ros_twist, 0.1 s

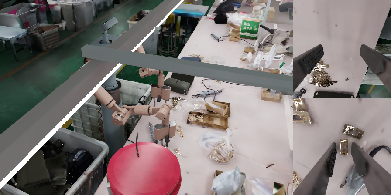R 548 -295 17, -1 1 -100, -78 -63 0, 30. L 399 73 61, 0 0 -100, -100 -4 0, 82. Camera 872 -1534 1286, -28 78 -56, 94 34 0

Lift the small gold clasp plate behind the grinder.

right_twist: {linear: {x: 0.002, y: -0.001, z: -0.015}, angular: {x: 0.00, y: 0.00, z: 0.00}}
right_gripper: {position: 0.029}
left_twist: {linear: {x: 0.000, y: 0.000, z: 0.000}, angular: {x: 0.00, y: 0.00, z: 0.00}}
left_gripper: {position: 0.082}
